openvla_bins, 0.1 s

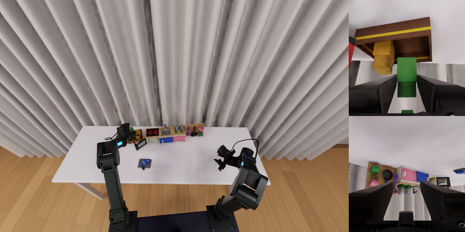R 281 273 922, -52 6 85, -71 51 -48, 42. L -351 145 1140, -1 -10 100, -100 4 -1, 29. Camera 1016, 0 -68 -73

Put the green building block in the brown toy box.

128 128 128 128 128 128 131 128 131 132 128 128 129 49
